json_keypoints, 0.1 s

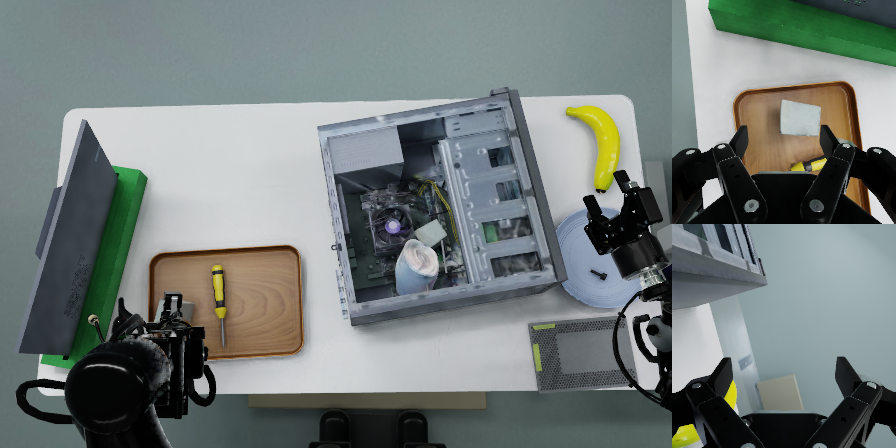R 550 -370 198, 95 30 -10, 17 -24 95, 88. L 317 384 109, 23 33 -91, 97 -8 22, 76. Camera 211 45 1252, 25 3 -97, 0 -100 -3
{"right": {"points": [436.0, -405.3, 209.8, 540.7, -356.4, 146.7, 559.4, -382.8, 250.1]}, "left": {"points": [288.9, 343.9, 218.1, 363.6, 380.3, 119.1, 270.1, 387.9, 98.0]}}

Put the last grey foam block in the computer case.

{"left": {"points": [310.2, 349.2, 206.4, 388.2, 378.9, 107.9, 296.9, 395.7, 86.7]}}
